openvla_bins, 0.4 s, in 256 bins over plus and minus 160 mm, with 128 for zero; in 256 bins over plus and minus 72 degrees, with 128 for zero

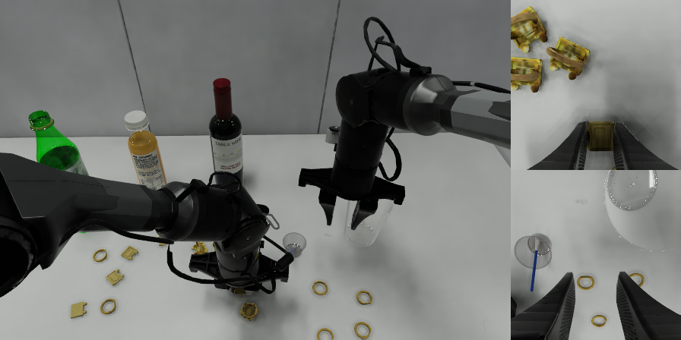R 136 73 576, 0 73 68, 96 18 -20, 29. L -23 184 598, 1 61 79, 99 9 -7, 19. Camera 561, 0 -72 -69

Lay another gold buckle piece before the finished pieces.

128 128 128 128 128 128 75 128 128 127 128 127 128 87
